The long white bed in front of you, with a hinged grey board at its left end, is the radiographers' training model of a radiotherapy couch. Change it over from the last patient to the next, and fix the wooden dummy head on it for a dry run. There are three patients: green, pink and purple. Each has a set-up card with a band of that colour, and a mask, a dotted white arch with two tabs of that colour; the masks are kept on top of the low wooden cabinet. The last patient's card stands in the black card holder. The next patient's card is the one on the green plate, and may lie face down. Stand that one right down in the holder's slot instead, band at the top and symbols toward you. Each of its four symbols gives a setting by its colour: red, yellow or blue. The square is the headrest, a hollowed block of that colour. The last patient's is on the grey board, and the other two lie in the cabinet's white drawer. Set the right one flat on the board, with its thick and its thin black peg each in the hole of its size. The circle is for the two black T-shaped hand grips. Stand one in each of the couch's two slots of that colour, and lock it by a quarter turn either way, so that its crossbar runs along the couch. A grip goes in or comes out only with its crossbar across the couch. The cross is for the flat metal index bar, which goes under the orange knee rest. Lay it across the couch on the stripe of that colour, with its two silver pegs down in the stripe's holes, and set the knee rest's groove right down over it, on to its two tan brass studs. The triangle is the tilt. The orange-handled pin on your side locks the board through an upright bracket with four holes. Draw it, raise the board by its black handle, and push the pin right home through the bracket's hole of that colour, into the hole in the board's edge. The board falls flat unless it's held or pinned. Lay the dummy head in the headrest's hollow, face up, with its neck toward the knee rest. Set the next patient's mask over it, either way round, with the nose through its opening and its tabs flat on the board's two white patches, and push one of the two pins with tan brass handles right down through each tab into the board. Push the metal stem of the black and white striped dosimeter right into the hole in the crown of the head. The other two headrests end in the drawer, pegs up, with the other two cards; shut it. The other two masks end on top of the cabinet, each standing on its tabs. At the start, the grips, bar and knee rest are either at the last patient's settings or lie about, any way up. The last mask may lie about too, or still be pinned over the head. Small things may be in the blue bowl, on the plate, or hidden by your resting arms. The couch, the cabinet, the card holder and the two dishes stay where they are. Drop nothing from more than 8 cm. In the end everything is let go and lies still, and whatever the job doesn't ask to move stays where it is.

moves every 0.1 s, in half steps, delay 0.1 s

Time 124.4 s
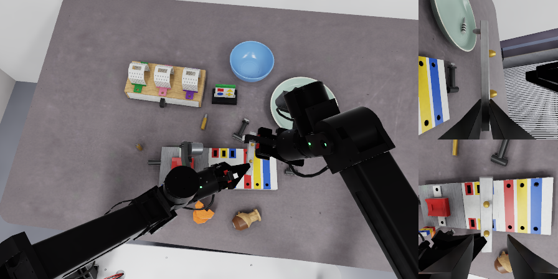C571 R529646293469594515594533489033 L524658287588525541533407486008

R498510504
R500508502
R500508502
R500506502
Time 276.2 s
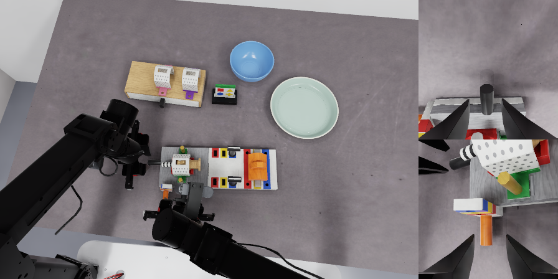C571 R475681270461577551588548495031 L460683295525597501504498600030

R490500503
R492494503
R492494503
R492494503
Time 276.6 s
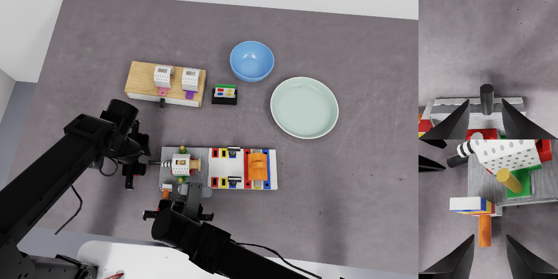C571 R475682270461577551588547495031 L460683295525597501504498600030

R492494503
R494496501
hold
hold
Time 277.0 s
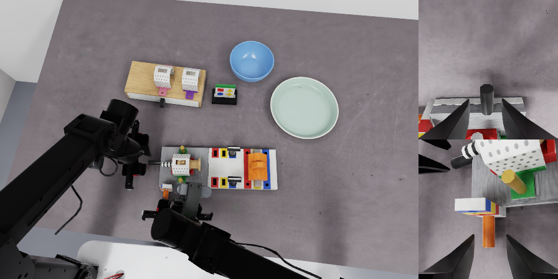C571 R474682270460576552587549496031 L460683295525597501504498600030

hold
hold
R494510505 L504508502
R489518507 L506514503
R491518507 L506512503
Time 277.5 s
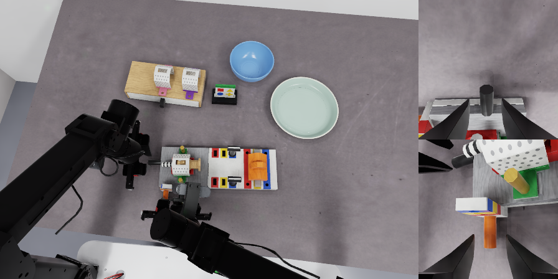C571 R473683271460576552587549496031 L460684295525597500504498600030

R493512507 L504512502
R493508507 L502514500
R492508505 L502516500
R492508505 L502514502
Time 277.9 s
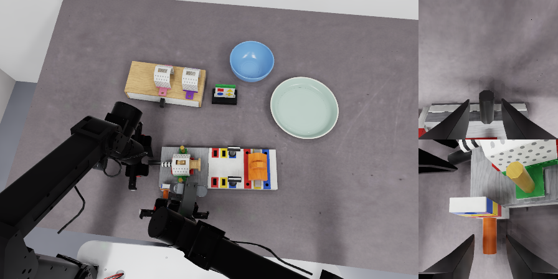C571 R471686271460576552587549496031 L461686295525597500504499600030

R494508505 L502514502
R494508505 L502514502
R496504504500500500469 L502508502502500500470
R498500502500502500469 L500502502502500500470
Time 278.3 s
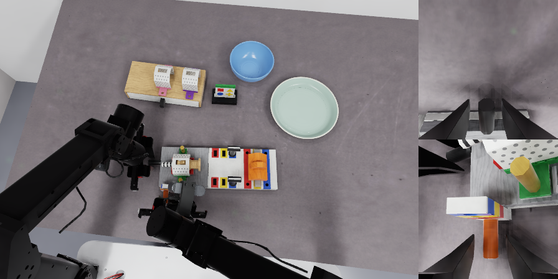C571 R470687272460576552587549496024 L462689295525597501504498600023

R500500502500502500484 L500500502500500500485
R500500502500500500488 L500500500500500500488
R500500502500500500488 L500500500500500500487
R500500502500502500488 L500500500500500500487
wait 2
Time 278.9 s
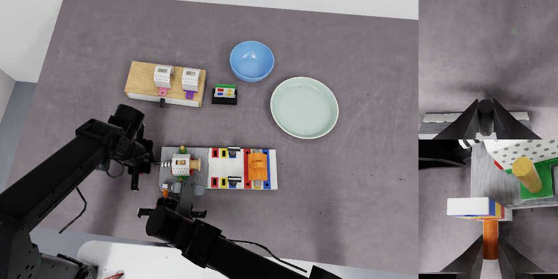C571 R470688272460576552587548496013 L462689295525597501504498600014

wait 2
R500500478
R500500454
R498500434
R498500436
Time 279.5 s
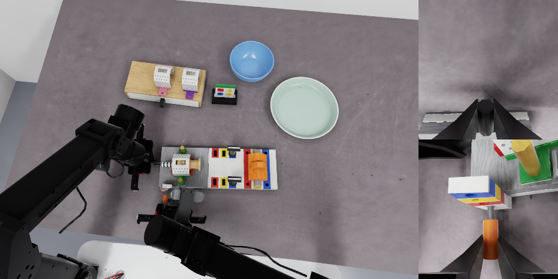C571 R470688266461575553588548496013 L462689295525597501504498600014

R500498456
R504498482
R508500497
R510488499 L500484500501500510490
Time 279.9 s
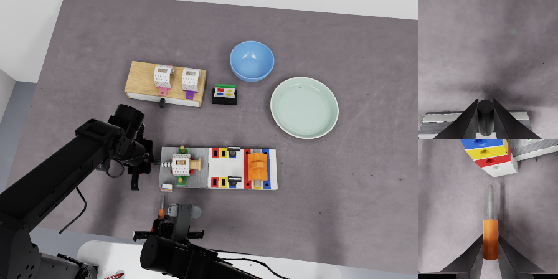C571 R468687260459575552587549497013 L462689295525597501504498600014

R512476499 L498470500500500522490
R512468499 L500464500500500528490
R510466497 L500464500500500526490
R510478503 L502474500500500518490
